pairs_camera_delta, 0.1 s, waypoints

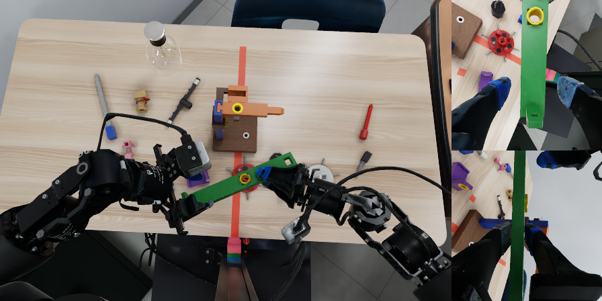R 67 47 557, -89 -29 35, -19 -46 -87, 12. L -40 74 533, 64 19 75, 34 80 -50, 52. Camera 762, 0 -22 -98

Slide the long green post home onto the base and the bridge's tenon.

R: position x=+0 y=-2 z=-2 rotation rx=+0.3 ry=+0.0 rz=+0.2 grip=-12 | L: position x=+0 y=+0 z=-1 rotation rx=+0.1 ry=-0.2 rz=+0.0 grip=-1
